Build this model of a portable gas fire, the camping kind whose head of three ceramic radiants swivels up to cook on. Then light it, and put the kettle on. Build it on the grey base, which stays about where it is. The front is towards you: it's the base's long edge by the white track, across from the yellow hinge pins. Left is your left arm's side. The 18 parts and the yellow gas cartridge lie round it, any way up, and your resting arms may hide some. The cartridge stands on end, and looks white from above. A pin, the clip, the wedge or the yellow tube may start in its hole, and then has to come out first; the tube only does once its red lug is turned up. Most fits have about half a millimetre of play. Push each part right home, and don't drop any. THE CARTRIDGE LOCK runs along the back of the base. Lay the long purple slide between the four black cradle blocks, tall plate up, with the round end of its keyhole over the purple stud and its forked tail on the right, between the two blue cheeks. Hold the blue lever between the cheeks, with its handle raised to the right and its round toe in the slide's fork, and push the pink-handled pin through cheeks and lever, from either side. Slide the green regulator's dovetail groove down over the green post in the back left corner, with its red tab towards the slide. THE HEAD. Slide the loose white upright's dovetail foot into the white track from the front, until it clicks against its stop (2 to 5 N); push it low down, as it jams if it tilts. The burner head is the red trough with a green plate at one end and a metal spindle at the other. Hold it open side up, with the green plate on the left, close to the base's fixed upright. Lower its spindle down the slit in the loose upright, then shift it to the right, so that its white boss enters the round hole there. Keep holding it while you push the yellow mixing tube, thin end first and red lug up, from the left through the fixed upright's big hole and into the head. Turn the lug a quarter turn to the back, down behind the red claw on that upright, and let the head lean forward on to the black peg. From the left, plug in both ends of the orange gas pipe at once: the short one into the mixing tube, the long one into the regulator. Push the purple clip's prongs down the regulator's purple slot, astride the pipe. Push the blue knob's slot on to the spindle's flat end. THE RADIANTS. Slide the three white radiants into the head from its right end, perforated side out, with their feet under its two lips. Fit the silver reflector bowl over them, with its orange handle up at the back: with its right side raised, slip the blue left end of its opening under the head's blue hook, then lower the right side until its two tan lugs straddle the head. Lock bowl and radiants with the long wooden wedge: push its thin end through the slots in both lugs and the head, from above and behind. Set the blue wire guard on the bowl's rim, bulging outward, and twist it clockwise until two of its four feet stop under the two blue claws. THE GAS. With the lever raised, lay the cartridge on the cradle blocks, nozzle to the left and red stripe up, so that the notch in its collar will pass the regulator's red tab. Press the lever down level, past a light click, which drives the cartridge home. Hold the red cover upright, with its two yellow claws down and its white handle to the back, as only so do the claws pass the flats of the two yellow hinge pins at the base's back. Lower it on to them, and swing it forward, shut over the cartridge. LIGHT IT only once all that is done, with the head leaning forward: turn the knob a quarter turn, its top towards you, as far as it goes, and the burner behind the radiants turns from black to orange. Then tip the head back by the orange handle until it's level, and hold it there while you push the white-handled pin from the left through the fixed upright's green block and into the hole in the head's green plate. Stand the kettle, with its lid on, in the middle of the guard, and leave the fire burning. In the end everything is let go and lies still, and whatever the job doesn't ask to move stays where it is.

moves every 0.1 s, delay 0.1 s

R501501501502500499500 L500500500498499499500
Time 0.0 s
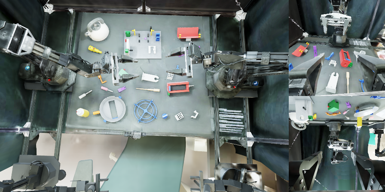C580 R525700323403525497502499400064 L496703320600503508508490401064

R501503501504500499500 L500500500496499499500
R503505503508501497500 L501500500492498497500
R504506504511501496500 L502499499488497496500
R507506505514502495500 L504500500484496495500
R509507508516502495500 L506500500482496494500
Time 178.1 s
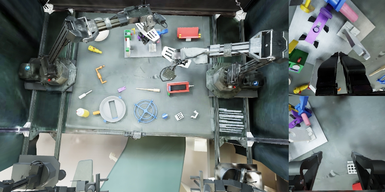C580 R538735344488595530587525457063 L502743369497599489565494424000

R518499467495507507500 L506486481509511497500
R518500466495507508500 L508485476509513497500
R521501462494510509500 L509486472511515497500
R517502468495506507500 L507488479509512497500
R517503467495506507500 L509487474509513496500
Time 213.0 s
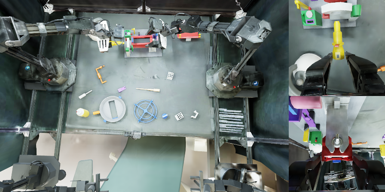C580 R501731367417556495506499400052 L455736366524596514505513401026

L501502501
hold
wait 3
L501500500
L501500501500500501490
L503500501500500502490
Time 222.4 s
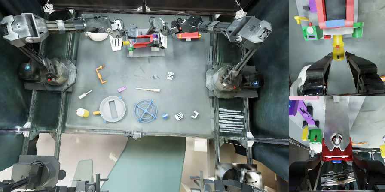C580 R502731368417556495506500400052 L469738368516598513504513401026

L500500500500500500490
L500500500500500500490
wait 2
L501498500
L501498500
L501497499500500501490
L500496499500499503490
L499496499499499503490
L499495499499500503490
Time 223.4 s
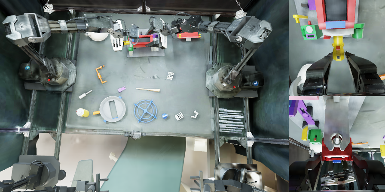C580 R502731368417556495506500400052 L469738367513598513505512401026

L500496500
L500496500
L500497500
L501497501
L501497501
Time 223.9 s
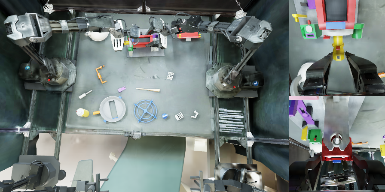C580 R502731368417556495506500400052 L469737367510599512506512401026

L500497500
L500498501
hold
L501498500
L501498500
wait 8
R498500500
R497500500
R495501500
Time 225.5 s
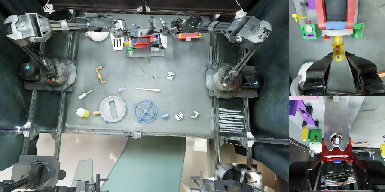C580 R502731368417556495505500400052 L468737367509599512505512401026

R494501499
R493500500
R492499499
R492499499
R500500500500500500490
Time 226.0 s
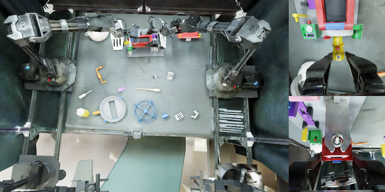C580 R501731368417556496505499400052 L468737367509599512505512401026

R500500500
L502500500
hold
L502500499
L502499500
R499499500 L502499499
L502499499
L502498499
R500500500 L502498499
L502498499
L502498499
L502498499
L502498499
L502498500
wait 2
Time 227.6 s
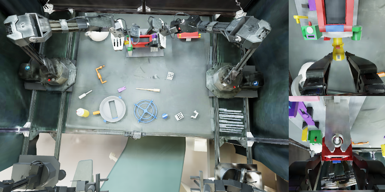C580 R501731368417556496505499400052 L469736367510599512505512401026

hold
R499499500
hold
R497499500
R496499500
R494499499
R493499500
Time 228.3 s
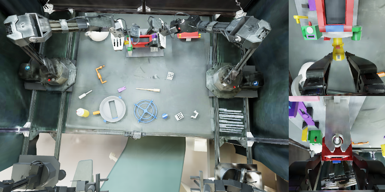C580 R501731368417556495505499400052 L469736367510599512505512401026

R500500500
R500500500
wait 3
L500501500
R499499499 L501501501500501498490
R498499499
R496499499501501501490 L500502500500502497490
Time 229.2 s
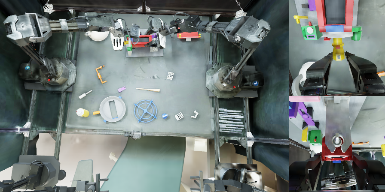C580 R500731368417556495505498400052 L468736367510599512505512401026

R495498499
R494498498
R495498499
R495498499
R495499498
